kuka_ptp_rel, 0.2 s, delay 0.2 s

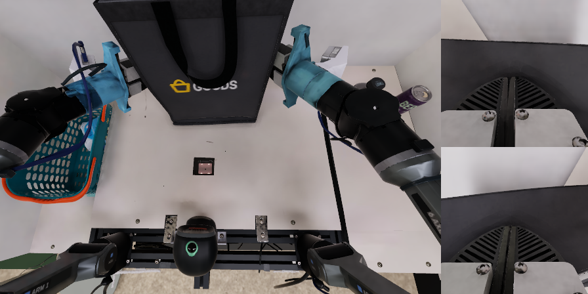R joints 9 85 -63 72 17 11, 456 -130 248, 82 43 -38, -32 -20 -93, 0. L joints -2 89 -61 -81 34 9, 447 151 214, 73 -55 -41, 30 -28 91, 0. Camera 140 -26 583, 28 1 -96, 1 -100 -1

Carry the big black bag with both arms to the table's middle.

R: PTP_REL {A1 -0.32, A2 0.02, A3 0.70, A4 2.88, A5 -0.59, A6 -2.80}
L: PTP_REL {A1 0.09, A2 0.07, A3 0.51, A4 -1.07, A5 -0.45, A6 1.30}
